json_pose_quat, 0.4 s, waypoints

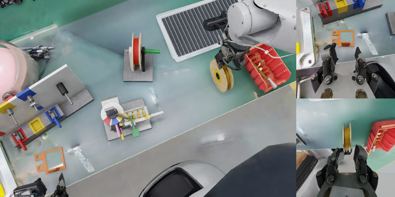R 311 -391 137, -7 3 -100, -32 -95 0, 47. L 376 274 49, 75 -33 -57, -39 -92 1, 54. Camera 224 2 891, 20 -16 -97, -62 -78 0
{"right": {"position": [0.311, -0.391, 0.137], "rotation": [0.009, -0.986, 0.162, 0.039], "gripper": 0.047}, "left": {"position": [0.376, 0.274, 0.049], "rotation": [0.098, 0.870, -0.173, 0.451], "gripper": 0.054}}

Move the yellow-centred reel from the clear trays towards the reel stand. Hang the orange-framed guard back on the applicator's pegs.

{"right": {"position": [0.306, -0.389, 0.105], "rotation": [0.007, -0.986, 0.162, 0.042], "gripper": 0.043}, "left": {"position": [0.404, 0.265, 0.030], "rotation": [0.097, 0.870, -0.173, 0.451], "gripper": 0.050}}
